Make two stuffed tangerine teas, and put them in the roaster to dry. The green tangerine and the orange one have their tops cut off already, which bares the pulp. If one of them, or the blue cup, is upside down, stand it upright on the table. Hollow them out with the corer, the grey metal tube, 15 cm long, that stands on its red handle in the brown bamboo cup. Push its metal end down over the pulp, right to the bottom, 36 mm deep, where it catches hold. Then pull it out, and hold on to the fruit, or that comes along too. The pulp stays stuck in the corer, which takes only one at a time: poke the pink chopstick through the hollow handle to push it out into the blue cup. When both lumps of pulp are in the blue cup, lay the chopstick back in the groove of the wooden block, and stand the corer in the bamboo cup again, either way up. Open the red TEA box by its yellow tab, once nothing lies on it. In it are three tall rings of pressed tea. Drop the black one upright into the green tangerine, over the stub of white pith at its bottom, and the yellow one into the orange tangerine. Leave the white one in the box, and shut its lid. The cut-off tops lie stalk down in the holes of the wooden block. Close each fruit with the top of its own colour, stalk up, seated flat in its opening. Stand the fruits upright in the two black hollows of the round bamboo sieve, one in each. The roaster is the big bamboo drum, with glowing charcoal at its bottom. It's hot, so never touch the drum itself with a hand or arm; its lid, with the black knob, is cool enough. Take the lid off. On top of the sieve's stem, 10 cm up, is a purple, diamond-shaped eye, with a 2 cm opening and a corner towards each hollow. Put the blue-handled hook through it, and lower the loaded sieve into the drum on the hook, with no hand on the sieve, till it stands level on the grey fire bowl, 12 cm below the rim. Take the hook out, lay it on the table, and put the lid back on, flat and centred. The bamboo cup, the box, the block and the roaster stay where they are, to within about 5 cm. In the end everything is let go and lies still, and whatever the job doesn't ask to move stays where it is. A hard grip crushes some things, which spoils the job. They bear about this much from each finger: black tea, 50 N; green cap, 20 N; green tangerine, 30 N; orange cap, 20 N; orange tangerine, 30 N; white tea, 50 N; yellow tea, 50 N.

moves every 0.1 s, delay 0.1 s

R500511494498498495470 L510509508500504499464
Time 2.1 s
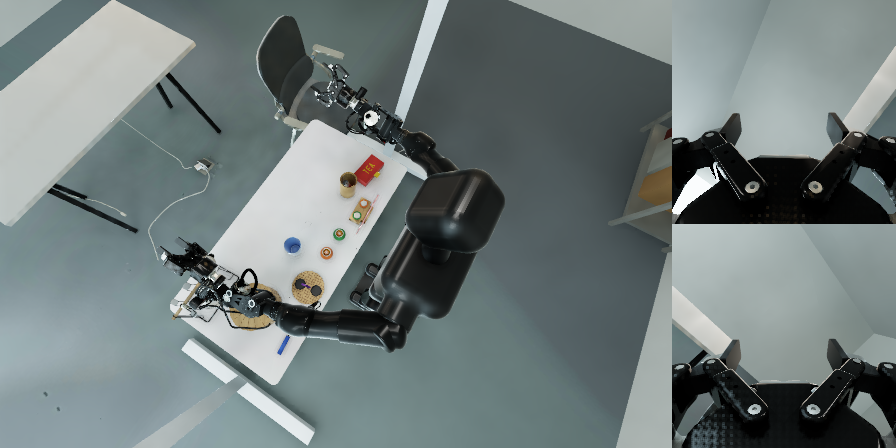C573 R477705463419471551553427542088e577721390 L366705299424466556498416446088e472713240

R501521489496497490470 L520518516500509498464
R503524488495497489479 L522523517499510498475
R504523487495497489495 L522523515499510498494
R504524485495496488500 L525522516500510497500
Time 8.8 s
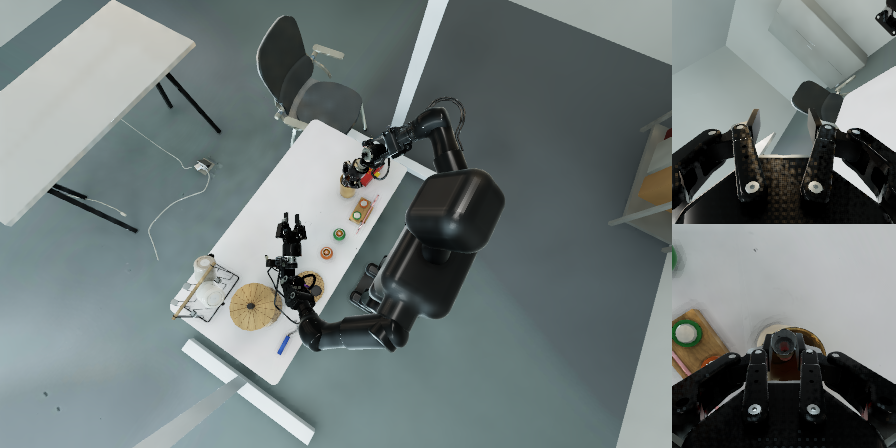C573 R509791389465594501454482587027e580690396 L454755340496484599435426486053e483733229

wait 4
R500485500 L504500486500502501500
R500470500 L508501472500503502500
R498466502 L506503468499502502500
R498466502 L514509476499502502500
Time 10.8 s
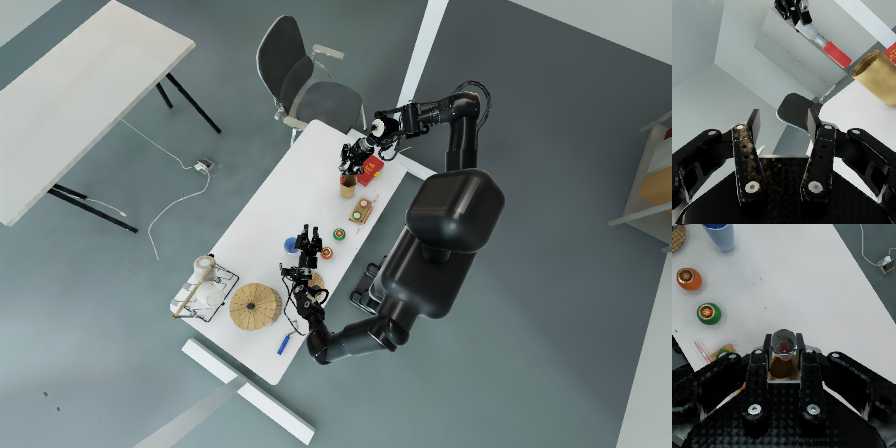C573 R504750382449585487456487589027e594670393 L473764330506485599439421492053e488738220

R491496486488501513490
R492498485487501513490 L499498501
R493500484487502512490
R493501484487502512490
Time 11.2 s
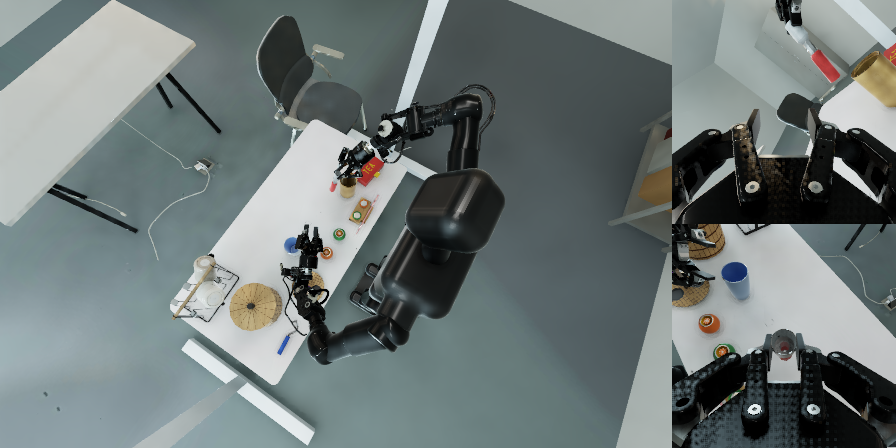C573 R499748375433570474458494591027e597674395 L473764330506485599438422492053e489738220

R494502482487501512490
R495503482487502512490
R495503481487502512490
R496503480487501512490
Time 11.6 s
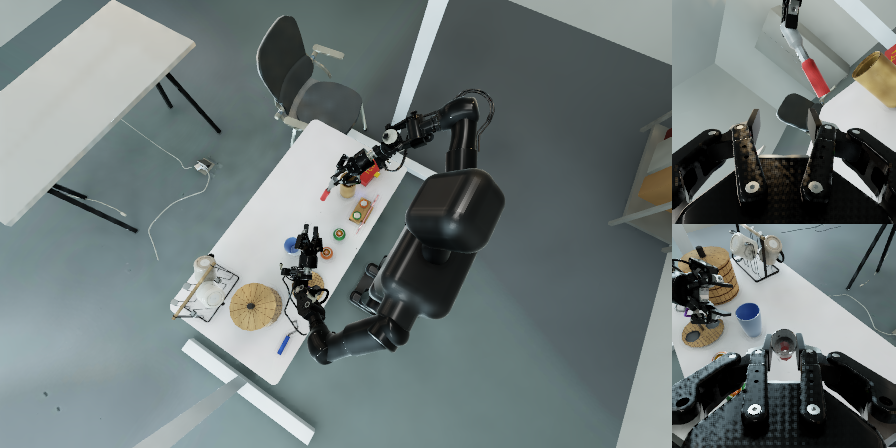C573 R495747368421549465461503592027e597680396 L473764330507485599438422492053e489738220

R496504480487501512490
R497504480487502511490
R499504488492501506490
R500503489493501505490
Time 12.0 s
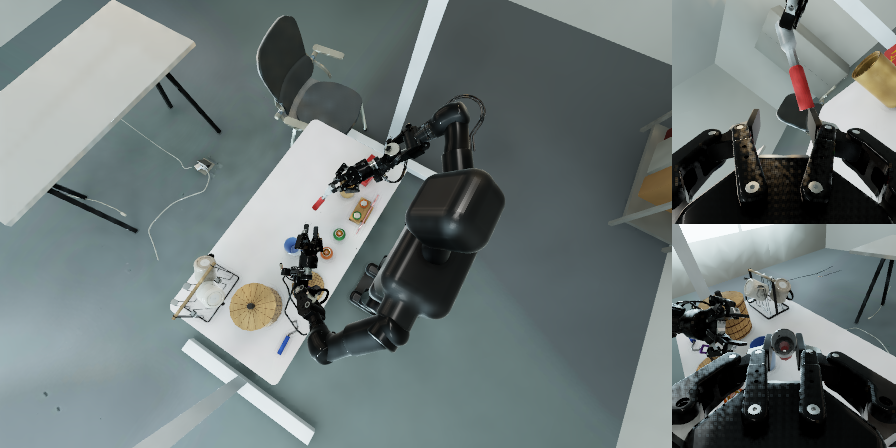C573 R493747360413528459461511591027e593688398 L473764330507485599438422492053e489738220

R497499489492502508490
R499502487492501507490
R500503492495501504490
R500502494496501503490e500514500
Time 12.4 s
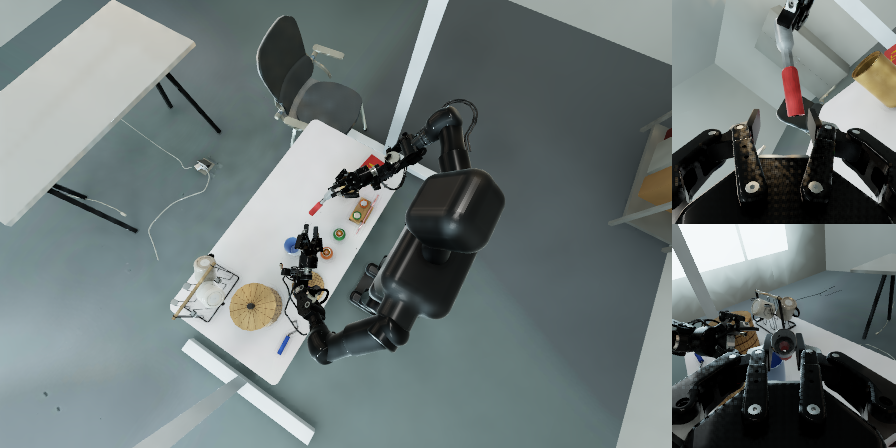C573 R492747356410515459462517591027e590694398 L473764330507485599438422492053e489738220

R499500494496501504490
R500502494495501504490
R500501493495501504490
R499500492495500505490
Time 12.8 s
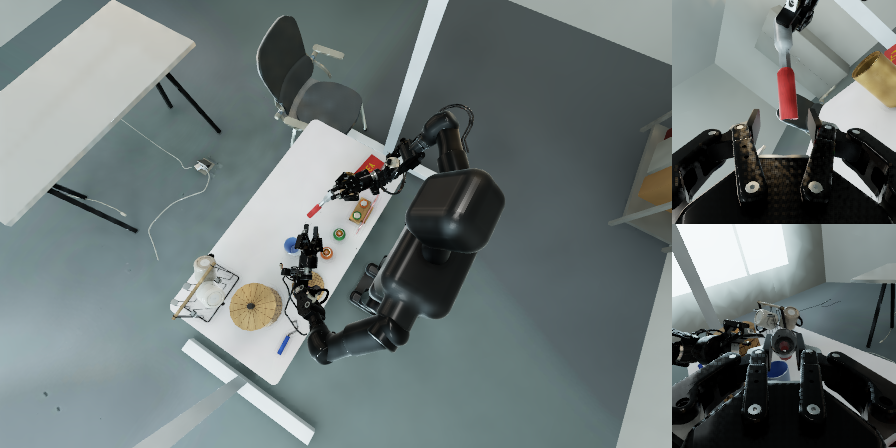C573 R491747353409508460462520590027e589699398 L473764330507485599438422492053e489738220

R499501494497500504490e503517499
R500502497e506511500
R501503501
R501501502
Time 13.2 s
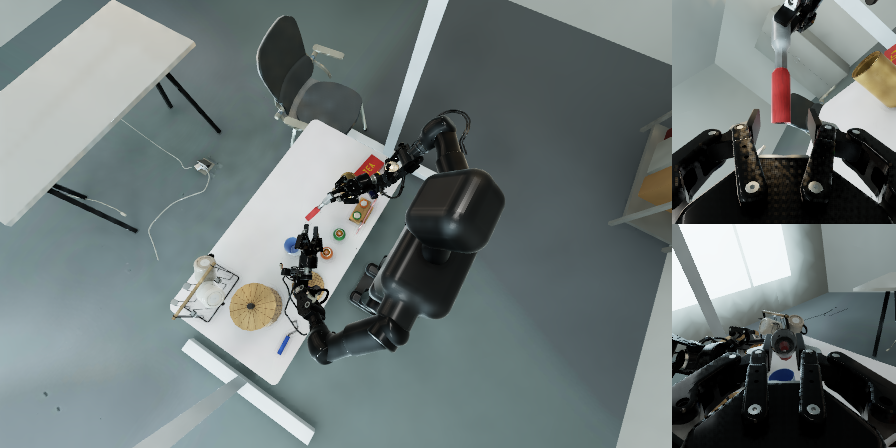C573 R491747351409502459461521589027e589703398 L473764330507485599438422492053e489738220

hold
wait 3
L500498510501501500500
L500495520502502501500
L500494517
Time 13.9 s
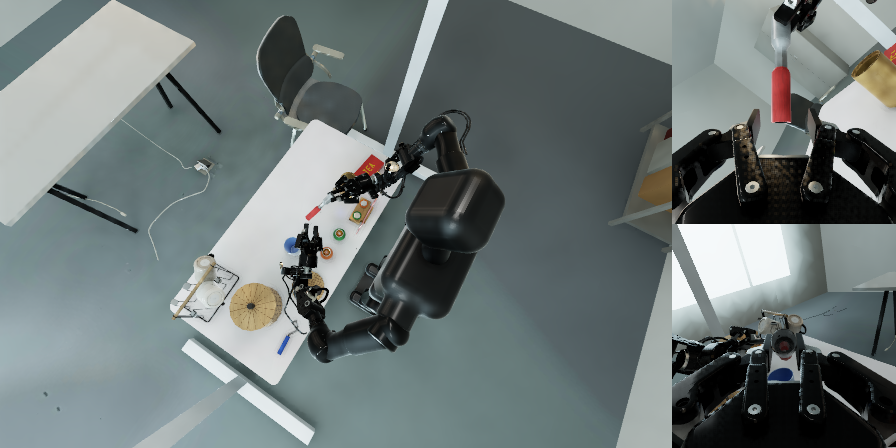C573 R491747351409502460461521590027e589703398 L473764334508484598438422492053e489739222

L501495515
L501497515
L501496515
L501497512
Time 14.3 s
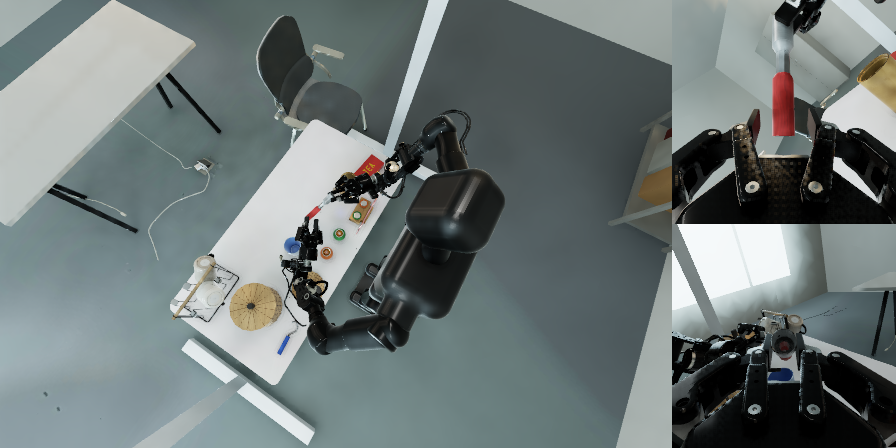C573 R491747351409502460461521590027e589703398 L473762339508483598439421492053e488740227

L500498507
L500498506
L500499507
L501499508
